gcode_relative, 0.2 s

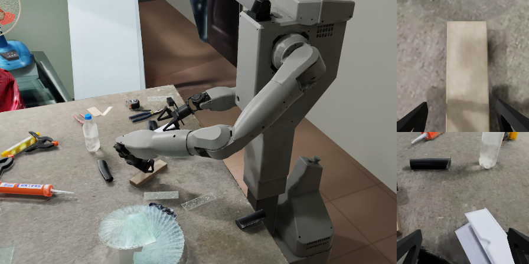R 437 -247 125, 91 1 -41, 1 -100 2, 89. L 572 -51 48, -44 -26 -86, -51 86 0, 71. Camera 874 1507 1312, -27 -78 -56, -94 33 0

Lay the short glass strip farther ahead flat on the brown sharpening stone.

T1 G91 G1 X0.0 Y0.0 Z0.0 A0.0 B0.0 C0.0 S88.9
T2 G91 G1 X0.6 Y18.5 Z16.0 A1.2 B-2.4 C-6.4 S72.0
